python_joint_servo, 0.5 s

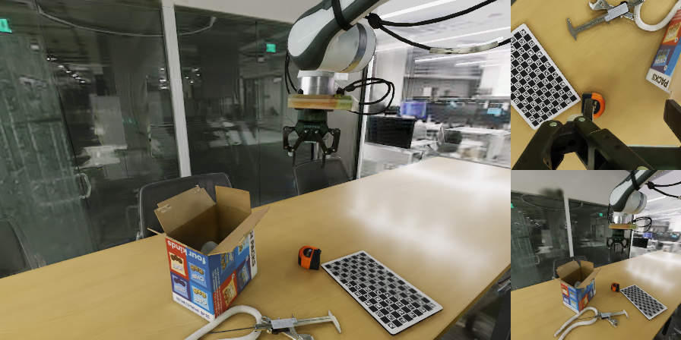R joints -2 7 7 -108 3 114 38, 583 55 421, -3 8 -100, 58 81 4, 71. Camera 62 431 608, 88 -38 -30, -40 -91 -3
arm.servo_j([-0.042, 0.114, 0.115, -1.891, 0.051, 1.997, 0.665])
arm.gripper.move(0.071)

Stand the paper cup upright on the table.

arm.servo_j([0.002, 0.301, 0.141, -1.691, 0.106, 1.990, 0.814])
